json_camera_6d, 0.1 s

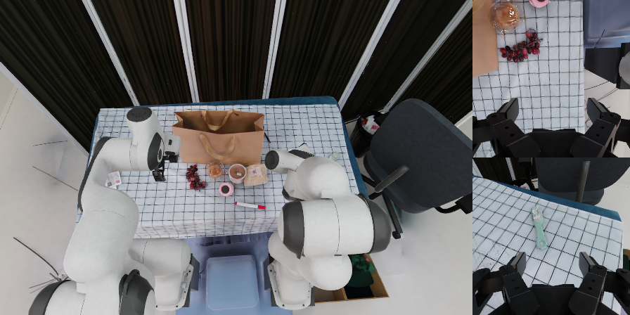R 331 38 1178, 64 9 77, 41 80 -44, 67. L -276 44 1022, -2 51 86, -1 86 -51, 85. Camera 1227, 0 -48 -88
{"right": {"position": [0.331, 0.038, 1.178], "rotation": [0.651, -0.595, -0.471, 0.414, 0.798, -0.437], "gripper": 0.067}, "left": {"position": [-0.276, 0.044, 1.022], "rotation": [1.000, 0.015, 0.011, -0.008, 0.861, -0.508], "gripper": 0.085}}

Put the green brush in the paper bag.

{"right": {"position": [0.347, 0.035, 1.218], "rotation": [0.559, -0.635, -0.533, 0.475, 0.772, -0.422], "gripper": 0.056}, "left": {"position": [-0.276, 0.044, 1.022], "rotation": [1.000, 0.015, 0.011, -0.008, 0.861, -0.508], "gripper": 0.085}}
